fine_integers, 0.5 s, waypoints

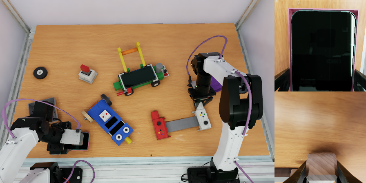R 298 -292 18, -41 -9 -91, 21 -98 0, 32. L 141 269 39, 0 -26 -97, -100 1 0, 75. Camera 0 -3 863, 40 -1 -92, -1 -100 1
29800,-29209,1831,30097,3150,-6663,3177,14088,26874,3920,20740,-20871,2712,7514

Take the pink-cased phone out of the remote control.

29797,-29205,1831,30092,3128,-6684,1724,14301,25246,5011,20405,-20366,2940,6090
